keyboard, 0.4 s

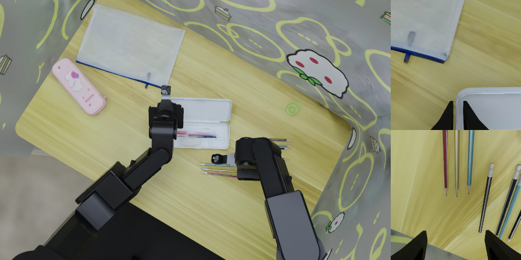R 170 1178 7, 22 95 -21, 8 20 98, 58. L -83 1203 200, 3 81 58, 100 0 -5, 9. Camera 1278, 0 99 10, 100 0 0

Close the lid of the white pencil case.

R> d1 r6 w2 l1 z2 L> d1 x9
